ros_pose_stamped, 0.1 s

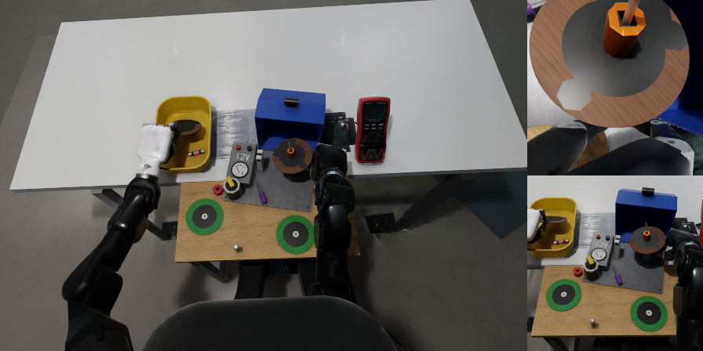R 532 -114 57, 25 29 -92, 95 -24 19, 0, tips -6 97 165, -5 127 173, -16 96 119, -34 97 119, -51 98 109. L 644 259 72, 73 -19 -66, 65 -12 75, 2, tips -13 103 167, -14 135 174, 1 103 121, 22 107 121, 38 109 117. Camera 154 -11 853, 40 3 -91, -2 -100 -5
right_pose: {position: {x: 0.5324, y: -0.1144, z: 0.0567}, orientation: {x: -0.763, y: -0.616, z: -0.193, w: 0.033}}
right_gripper: {position: 0.0000}
right_thumb: {thumb_x: -0.0056, thumb_y: 0.0972, thumb_z: 0.1650}
right_index: {index_x: -0.0055, index_y: 0.1265, index_z: 0.1732}
right_middle: {middle_x: -0.0163, middle_y: 0.0964, middle_z: 0.1191}
right_ring: {ring_x: -0.0339, ring_y: 0.0972, ring_z: 0.1186}
right_little: {little_x: -0.0508, little_y: 0.0976, little_z: 0.1086}
left_pose: {position: {x: 0.6438, y: 0.2592, z: 0.0717}, orientation: {x: 0.706, y: 0.576, z: 0.244, w: 0.330}}
left_gripper: {position: 0.0023}
left_thumb: {thumb_x: -0.0129, thumb_y: 0.1025, thumb_z: 0.1668}
left_index: {index_x: -0.0139, index_y: 0.1350, index_z: 0.1737}
left_middle: {middle_x: 0.0011, middle_y: 0.1031, middle_z: 0.1215}
left_ring: {ring_x: 0.0218, ring_y: 0.1069, ring_z: 0.1209}
left_little: {little_x: 0.0376, little_y: 0.1094, little_z: 0.1174}

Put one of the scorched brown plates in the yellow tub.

right_pose: {position: {x: 0.5304, y: -0.1138, z: 0.0517}, orientation: {x: -0.765, y: -0.616, z: -0.185, w: 0.040}}
right_thumb: {thumb_x: -0.0055, thumb_y: 0.0971, thumb_z: 0.1651}
right_index: {index_x: -0.0055, index_y: 0.1263, index_z: 0.1731}
left_pose: {position: {x: 0.6487, y: 0.2589, z: 0.0673}, orientation: {x: 0.708, y: 0.573, z: 0.252, w: 0.327}}
left_gripper: {position: 0.0000}
left_thumb: {thumb_x: -0.0130, thumb_y: 0.1017, thumb_z: 0.1672}
left_index: {index_x: -0.0140, index_y: 0.1356, index_z: 0.1739}
